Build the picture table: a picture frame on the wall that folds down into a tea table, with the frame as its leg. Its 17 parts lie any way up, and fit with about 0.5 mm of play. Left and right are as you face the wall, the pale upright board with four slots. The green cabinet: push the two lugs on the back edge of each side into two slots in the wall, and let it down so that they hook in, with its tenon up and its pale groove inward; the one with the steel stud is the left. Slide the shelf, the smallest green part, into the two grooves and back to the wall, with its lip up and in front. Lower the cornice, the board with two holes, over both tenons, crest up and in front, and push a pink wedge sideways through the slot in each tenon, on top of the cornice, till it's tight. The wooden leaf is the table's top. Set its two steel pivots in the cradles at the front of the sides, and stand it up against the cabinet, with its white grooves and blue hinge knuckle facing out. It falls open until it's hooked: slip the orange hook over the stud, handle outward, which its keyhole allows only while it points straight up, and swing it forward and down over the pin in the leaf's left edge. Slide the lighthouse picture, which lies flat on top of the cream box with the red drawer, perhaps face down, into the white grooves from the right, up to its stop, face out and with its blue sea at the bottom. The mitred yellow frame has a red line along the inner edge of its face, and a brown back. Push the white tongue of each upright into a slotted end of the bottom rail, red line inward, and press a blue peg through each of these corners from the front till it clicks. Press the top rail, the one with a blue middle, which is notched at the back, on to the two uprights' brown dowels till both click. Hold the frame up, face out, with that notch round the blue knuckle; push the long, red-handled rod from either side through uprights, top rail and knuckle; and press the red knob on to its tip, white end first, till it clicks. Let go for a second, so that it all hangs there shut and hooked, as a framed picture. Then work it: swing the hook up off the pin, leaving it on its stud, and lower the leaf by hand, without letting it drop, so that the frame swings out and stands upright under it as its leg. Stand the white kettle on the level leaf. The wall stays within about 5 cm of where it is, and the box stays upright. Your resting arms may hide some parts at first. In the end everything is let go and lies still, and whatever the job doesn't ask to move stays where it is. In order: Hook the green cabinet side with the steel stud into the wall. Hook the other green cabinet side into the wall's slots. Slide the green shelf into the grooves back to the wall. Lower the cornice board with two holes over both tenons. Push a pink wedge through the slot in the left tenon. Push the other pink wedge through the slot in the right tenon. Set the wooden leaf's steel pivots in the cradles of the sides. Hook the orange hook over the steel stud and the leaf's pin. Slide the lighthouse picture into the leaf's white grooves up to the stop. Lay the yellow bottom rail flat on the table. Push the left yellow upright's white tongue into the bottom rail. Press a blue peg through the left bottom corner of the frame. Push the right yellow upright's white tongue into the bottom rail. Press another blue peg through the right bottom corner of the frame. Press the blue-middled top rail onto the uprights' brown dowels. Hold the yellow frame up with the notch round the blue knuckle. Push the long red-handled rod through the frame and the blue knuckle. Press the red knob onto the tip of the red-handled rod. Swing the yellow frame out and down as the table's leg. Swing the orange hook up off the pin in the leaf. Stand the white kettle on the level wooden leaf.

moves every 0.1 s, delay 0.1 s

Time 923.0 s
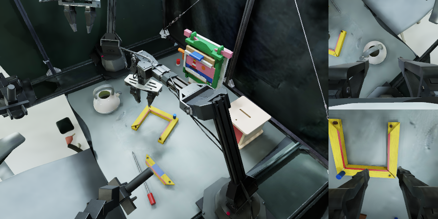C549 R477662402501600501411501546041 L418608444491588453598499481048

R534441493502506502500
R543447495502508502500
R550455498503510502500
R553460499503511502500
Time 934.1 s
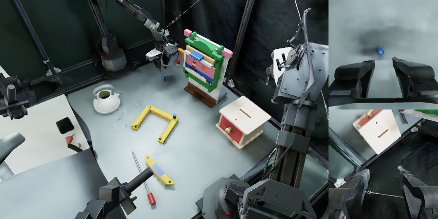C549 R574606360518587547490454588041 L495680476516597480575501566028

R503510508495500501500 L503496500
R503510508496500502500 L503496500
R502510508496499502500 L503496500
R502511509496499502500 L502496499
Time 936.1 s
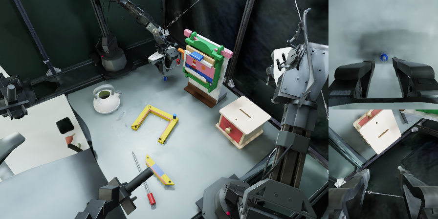C549 R574606360518587547491454588041 L498685475517596480574501567028

R503510509496499502500 L498506496
R502511508495499502500 L498507496
R503511508495500502500 L498507497
R502510508496499502500 L497504497
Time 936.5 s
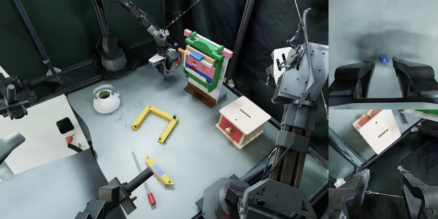C549 R574606360518587547491454588041 L499687475517596480574501567028

R503510508496500502500 L496502497
R503510508496500502500 L496501497
R503511508495500501500 L497500498
R503511508495500501500 L497500498
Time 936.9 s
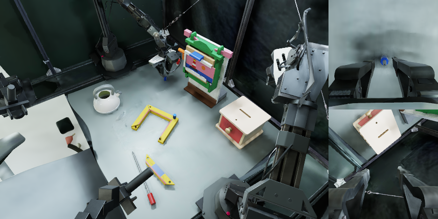C549 R574606360519587547491454589041 L499688474517596480574501567028

R502511509496499502500 L497499498
R501511509496499502500 L497500498
R502511509496499502500 L496500498
R502510508496499502500 L497499498
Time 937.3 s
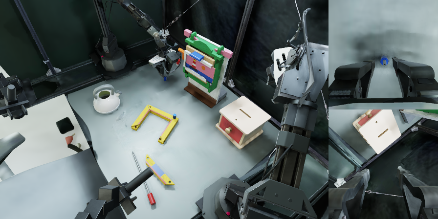C549 R574606360519586547491454588041 L499688474517596480574501567028

R502511508495499502500 L497499498
R502511508495499502500 L496500498
R502511507495499502500 L496500498
R502510508496499502500 L497499498
R503510508495500502500 L497499498500501500472
R503511507495500502500 L496499498500501500472
R503510508496500502500 L497499498500501500486
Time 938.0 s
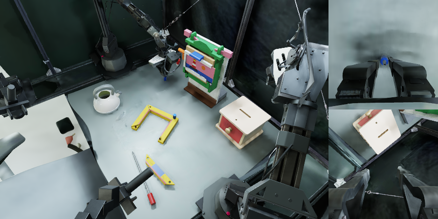C549 R574606360518587547490454588041 L499688474517596480574501567003

R503510508496500502500 L497499498
R503511508495500502500 L496500498
R502510508496499502500 L497499498
R502510508496499502500 L497499498
R503510508496500502500 L497499499
R503510508496500501500 L497499499
R503510508496500501500 L497499498
R503510508496500502500 L497499499
R502511508495499502500 L497499498
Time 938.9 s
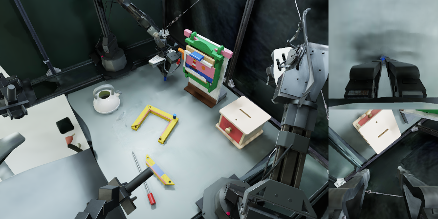C549 R574606360519586547490454588041 L499688474517596480575501567003

R503510508496500502500 L497499499
R503510508496500502500 L497499499
R502510508496500502500 L497499499
R502510508496499502500 L497499498
R503510508496499502500 L497499499
R503510508495500502500 L497499498
R503510508495500501500 L497499498
R502511508495500502500 L497499499
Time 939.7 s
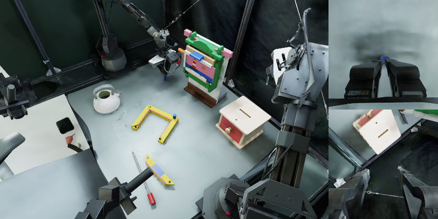C549 R574606360519587546490455589041 L499688474517596480575501567003

R502510508496499502500 L497499498
R502511509496499502500 L497499499
R491515518495494506500 L497488498
R479519526495489510500 L497478499
R477520527494488510500 L499474498
